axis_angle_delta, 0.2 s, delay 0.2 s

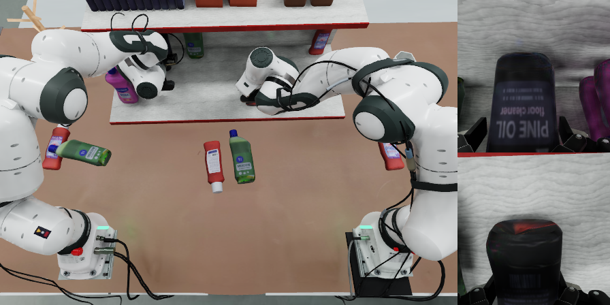R 592 -90 35, 31 1 -95, -2 100 0, 71. L 739 311 97, 87 7 -49, -8 100 1, 88. Camera -94 15 1044, 36 0 -93, 0 -100 0

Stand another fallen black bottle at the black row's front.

right position: 0.0 -0.1 2.4; rotation: 0.01 1.00 0.00 0.5; gripper: 3.1
left position: -6.0 -1.9 3.0; rotation: 0.78 -0.55 -0.31 8.7; gripper: 8.9
